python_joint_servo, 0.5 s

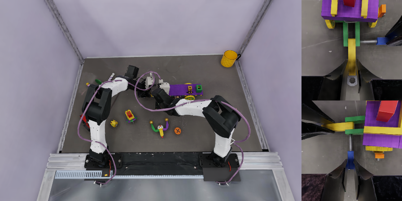R joints 49 106 60 0 24 38, 333 4 45, 70 22 -67, 12 -97 -20, 11. L joints -20 118 79 -23 44 53, 398 57 39, 7 -77 -63, -100 -10 0, 14. Camera -162 12 954, 49 4 -87, 0 -100 -4
right.servo_j([0.859, 1.851, 1.056, -0.008, 0.411, 0.655])
right.gripper.move(0.011)
left.servo_j([-0.357, 2.054, 1.380, -0.396, 0.769, 0.919])
left.gripper.move(0.014)

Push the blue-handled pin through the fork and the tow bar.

right.servo_j([0.851, 1.875, 1.084, -0.016, 0.414, 0.659])
right.gripper.move(0.000)
left.gripper.move(0.000)
